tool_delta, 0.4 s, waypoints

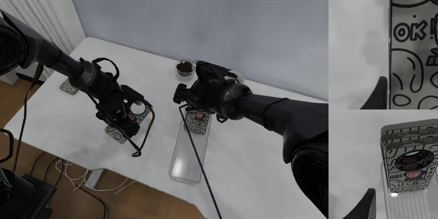R 108 510 356, 12 86 49, 93 7 -35, 98. L -140 598 318, -6 100 8, 82 9 -57, 80. Camera 713, 0 84 54, 100 0 0

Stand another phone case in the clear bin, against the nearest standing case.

R521446398515472554501 L457519372525546538490
